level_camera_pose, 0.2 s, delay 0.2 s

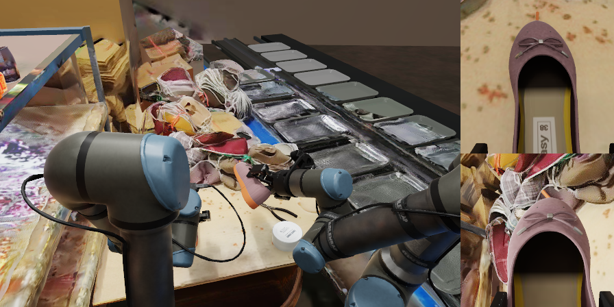R 82 660 869, -58 47 66, 63 77 0, 70. L -144 825 865, -10 78 62, 99 0 16, 88. Camera 910, 0 54 84, 100 0 0
R520665467442547566563577500070 L464706466490578562599500516088

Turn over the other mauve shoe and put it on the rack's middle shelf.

R521665467442547566563577500030 L464710471489571570599500516088
